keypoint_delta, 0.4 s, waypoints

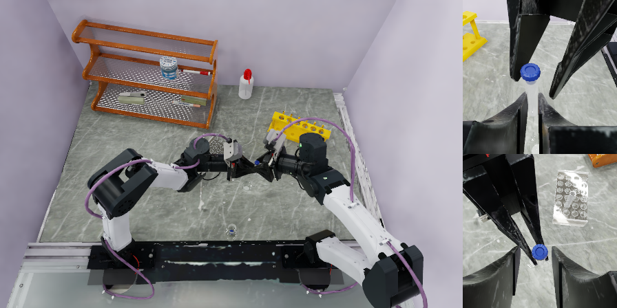R 124 759 416, -82 38 43, 46 0 89, 33. L 120 798 421, 100 0 3, 3 0 -100, 10. Camera 948, 5 86 51, 100 -6 0

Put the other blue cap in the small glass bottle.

R498499503503497510500496501 L500502500499502510500502490
